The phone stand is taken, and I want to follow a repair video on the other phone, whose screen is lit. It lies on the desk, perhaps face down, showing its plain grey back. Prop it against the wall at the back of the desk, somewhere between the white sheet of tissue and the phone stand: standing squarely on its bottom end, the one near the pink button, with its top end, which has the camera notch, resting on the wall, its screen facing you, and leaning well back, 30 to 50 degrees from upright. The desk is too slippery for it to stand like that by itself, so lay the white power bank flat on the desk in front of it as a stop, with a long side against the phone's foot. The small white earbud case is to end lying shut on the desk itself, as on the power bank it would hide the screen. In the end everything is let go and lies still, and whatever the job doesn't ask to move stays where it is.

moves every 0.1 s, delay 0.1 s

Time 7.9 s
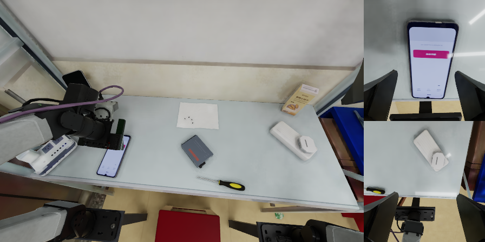C558 R594564300504589546600499494087 L431627301504595530599500487087

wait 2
L501502498499501499500
L502503496498501499500
L503504495497501499500
L504504494496502498500
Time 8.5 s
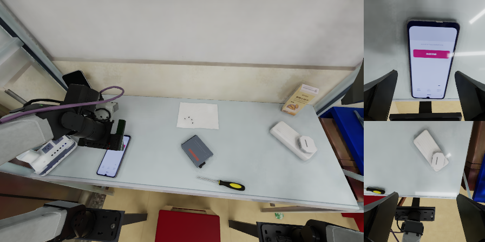C558 R594564300504589546600499494087 L431628301504596529599500487087

L505505493496502498500
L505505492496502498500
L505506491495502499500
L505507492495502499500
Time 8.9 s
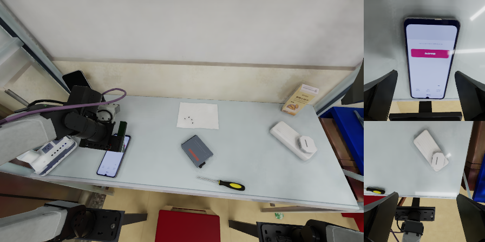C558 R594564300504589546600499494087 L431629300504596527599500486087

L504506492495501499500
L503506492495501499500
L503507492495501499500
L503507492494501499500
